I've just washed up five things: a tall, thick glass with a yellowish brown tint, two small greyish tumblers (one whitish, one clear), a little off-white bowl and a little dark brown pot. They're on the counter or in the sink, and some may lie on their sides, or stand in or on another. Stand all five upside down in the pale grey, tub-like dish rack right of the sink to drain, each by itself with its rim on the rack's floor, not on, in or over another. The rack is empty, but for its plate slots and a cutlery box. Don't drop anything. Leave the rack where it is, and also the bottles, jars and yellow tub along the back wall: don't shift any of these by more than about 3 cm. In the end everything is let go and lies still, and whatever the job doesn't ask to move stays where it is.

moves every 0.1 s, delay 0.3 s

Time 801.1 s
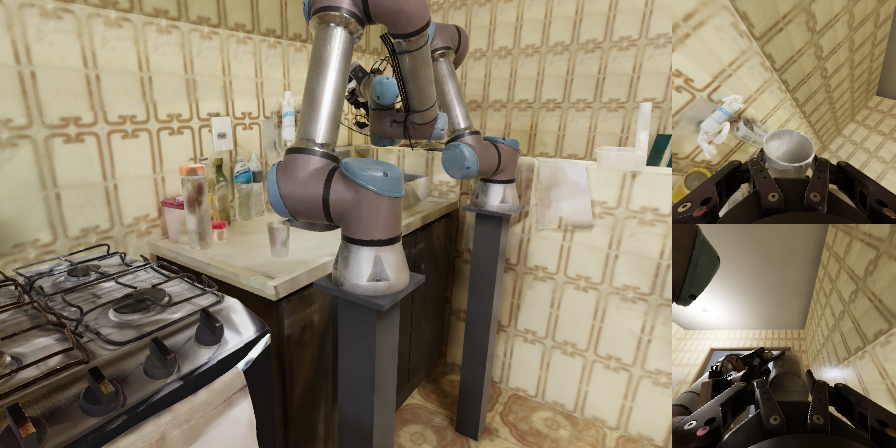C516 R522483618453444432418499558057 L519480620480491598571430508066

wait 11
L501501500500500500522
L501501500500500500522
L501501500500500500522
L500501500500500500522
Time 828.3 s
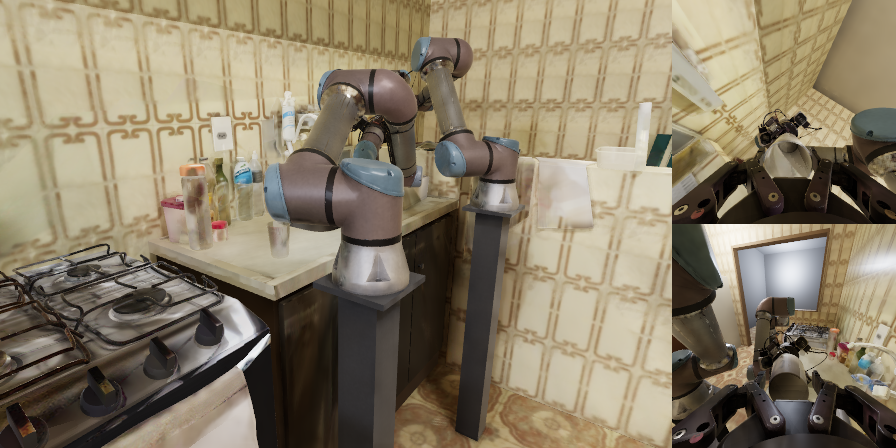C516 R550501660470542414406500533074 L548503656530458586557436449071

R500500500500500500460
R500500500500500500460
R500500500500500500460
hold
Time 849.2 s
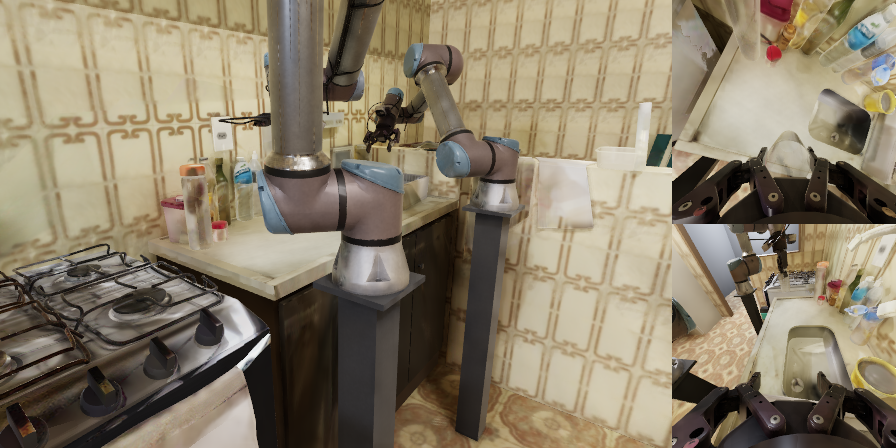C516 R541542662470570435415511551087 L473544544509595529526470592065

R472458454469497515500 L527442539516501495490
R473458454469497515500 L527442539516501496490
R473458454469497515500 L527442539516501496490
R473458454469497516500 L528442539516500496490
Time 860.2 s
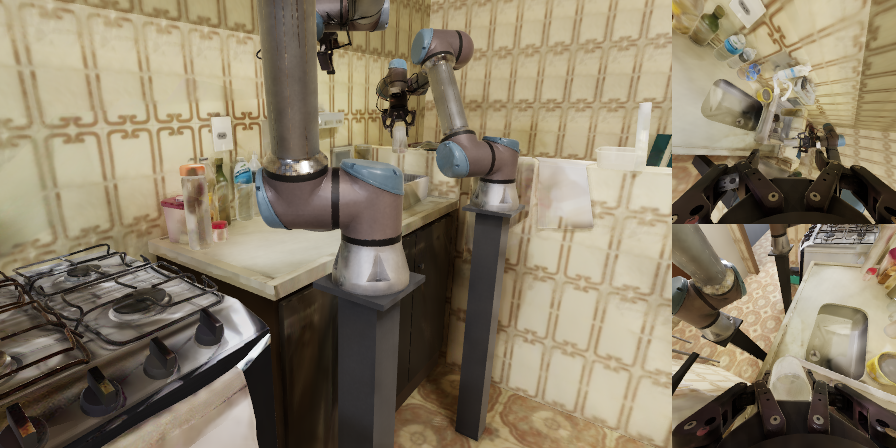C516 R566529674499592460406513530057 L501467576523558578516418556087

R527497577526521496490
R521496559520516497490
R514496539513511499490
R509496523508507499490
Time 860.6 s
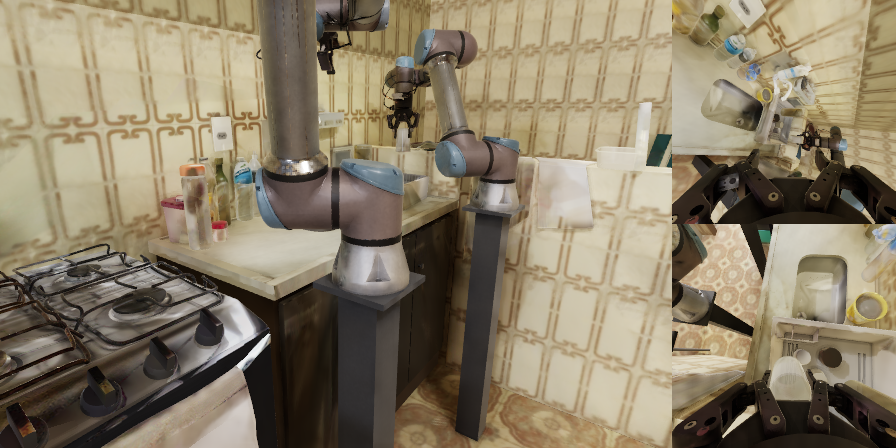C516 R573531696499599486415507552057 L501467576523558578516418556087

R505497512504504500490
R502498506
R501498503
R501498502
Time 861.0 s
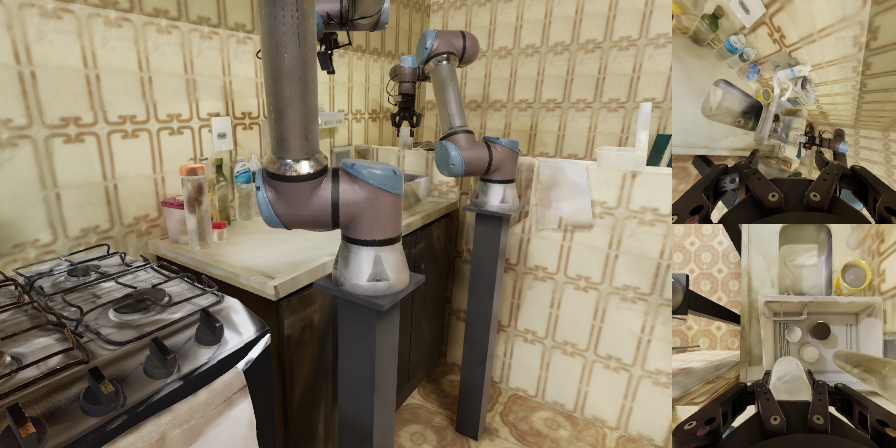C516 R577531707500600498421501561057 L501467576523558578516418556087

R500498501
hold
hold
hold
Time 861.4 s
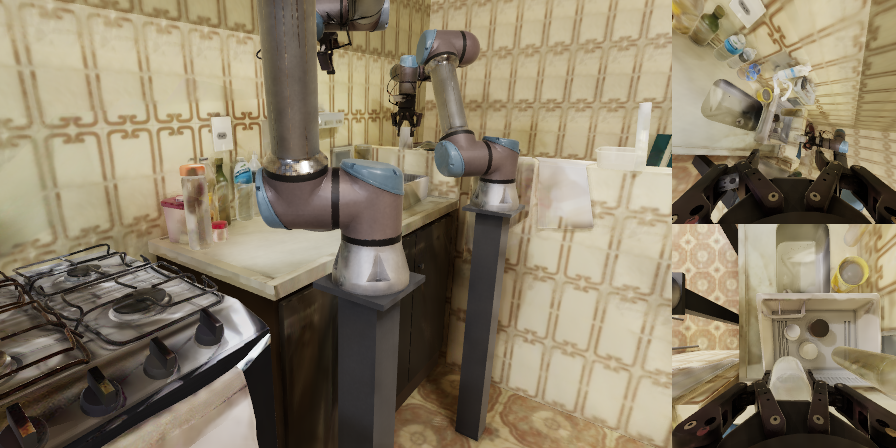C516 R577530708500600500422500562057 L501467576523558578516418556087

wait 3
R499516502
R498554507498500501490
R498602508497500502490
R498644504495500503490
R499624502496500503490
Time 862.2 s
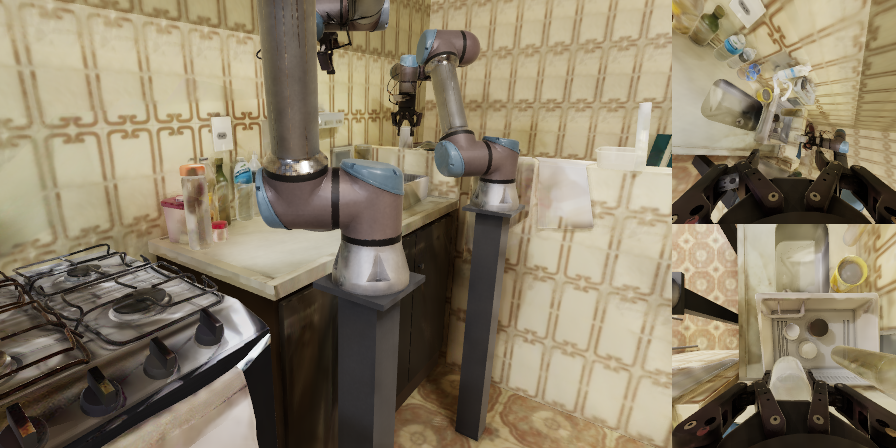C516 R577531709500600500422500562057 L501467576523558578516418556087

R501628493495500503490
R502605490496500503490
R502576490497500502490
R501550492
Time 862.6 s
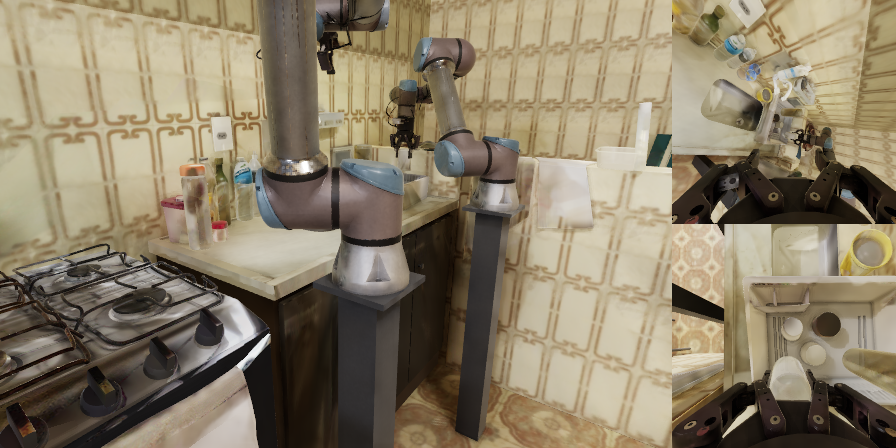C516 R576558710498600497422500562057 L501467576523558578516418556087

R501528495
R501515497
R501508498
R501505499
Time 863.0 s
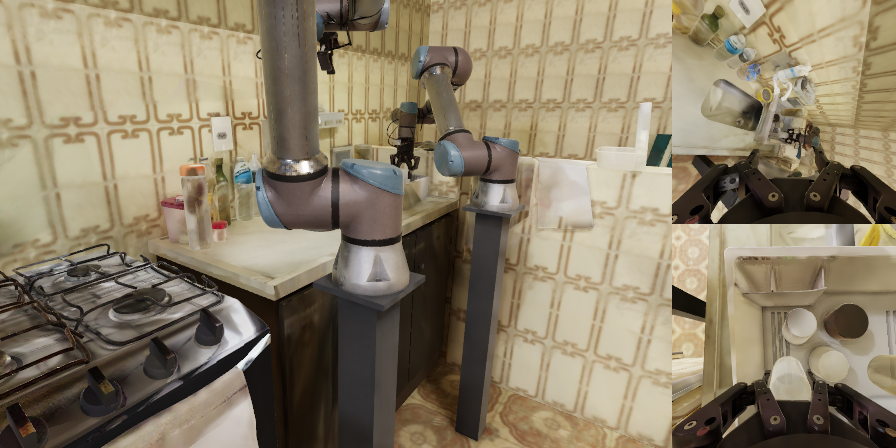C516 R577577708496600495422500562057 L501467576523558578516418556087

R500503499
hold
hold
hold
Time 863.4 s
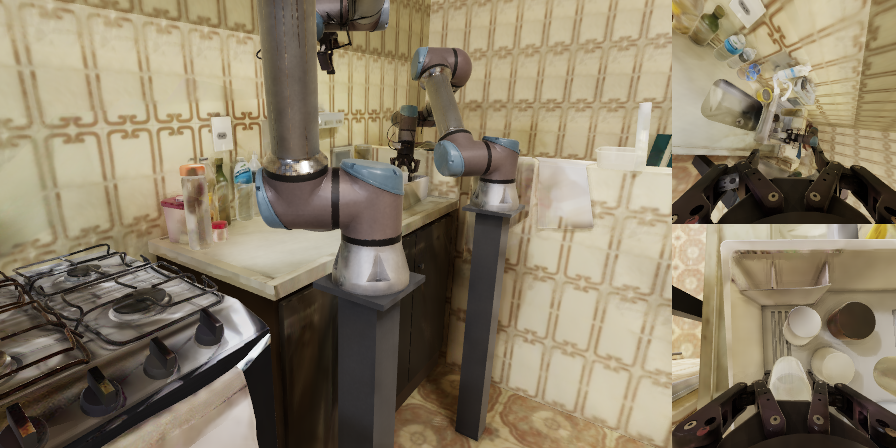C516 R577580708496600495422500562057 L501467576523558578516418556087

R500500500
R500501500
R500502500
R500503500
R500503500
R500504500
R500504500
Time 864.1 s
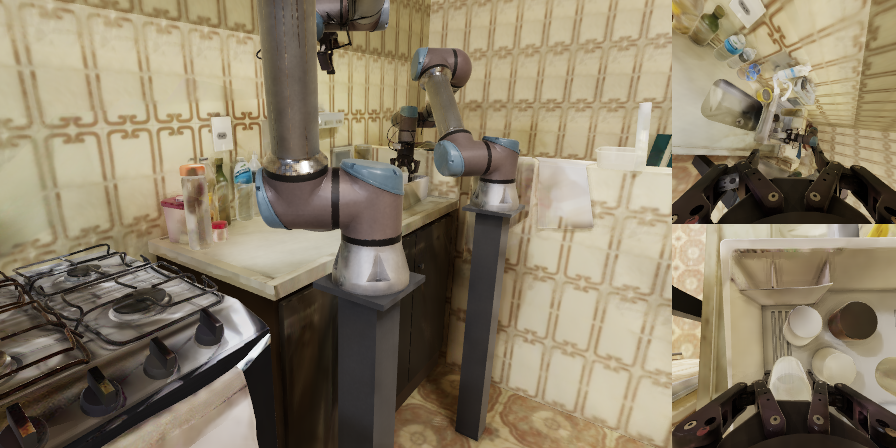C516 R577581708496600494422500562057 L501467576523558578516418556087

R500503500
R500503500
R500503500
R500503500
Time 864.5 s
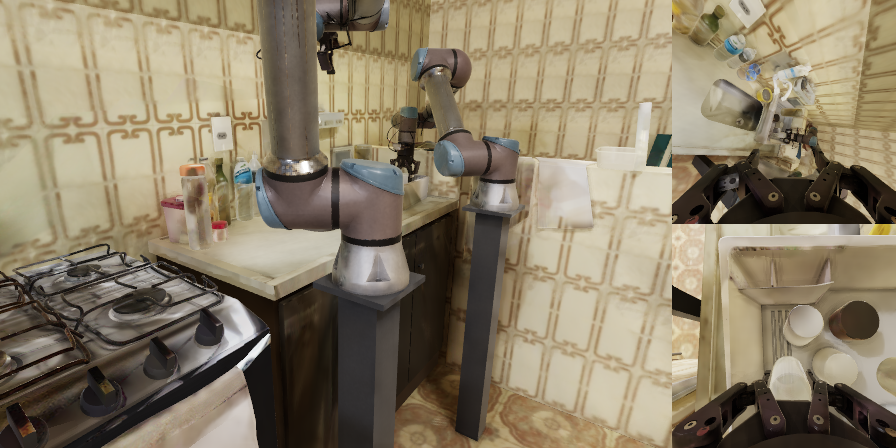C516 R577582708496600494422500562057 L501467576523558578516418556087

R500504500
R500504500
R500504500
R500504500
